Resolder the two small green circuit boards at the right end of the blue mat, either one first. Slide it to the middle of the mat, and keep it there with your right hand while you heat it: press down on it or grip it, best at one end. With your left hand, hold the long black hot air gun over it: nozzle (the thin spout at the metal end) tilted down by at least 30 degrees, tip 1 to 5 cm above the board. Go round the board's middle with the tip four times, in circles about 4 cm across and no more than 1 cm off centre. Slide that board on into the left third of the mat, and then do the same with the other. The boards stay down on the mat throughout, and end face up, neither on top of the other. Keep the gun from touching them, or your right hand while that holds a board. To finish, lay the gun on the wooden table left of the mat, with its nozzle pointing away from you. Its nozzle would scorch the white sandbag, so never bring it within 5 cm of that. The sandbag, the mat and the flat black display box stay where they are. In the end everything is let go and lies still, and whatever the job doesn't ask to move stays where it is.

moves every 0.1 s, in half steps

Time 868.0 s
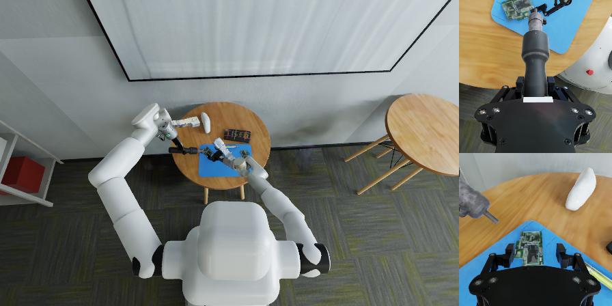C564 R485791398442554562427500431055e573742295 L448762383523597494456516588031e409672314

R620492489501524502505
R625498489503524503505
R629502489503526503505
R629502489503528503500
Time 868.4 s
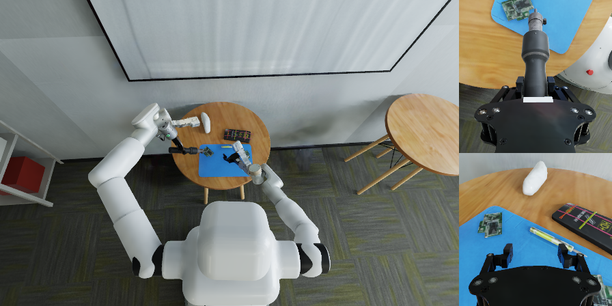C564 R510790396453551572416500446060e586745283 L448762383523597494456516588031e409672314

R624508491501524502500
R617516490501520502500
R588522495503512501500
R560530492500506500500
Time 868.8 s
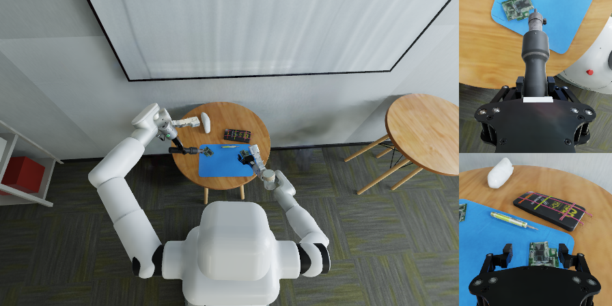C564 R529792395461549578411500455061e594745275 L448762383523597494456516588031e409672314

R529522496
R513512499
hold
hold
R502512499
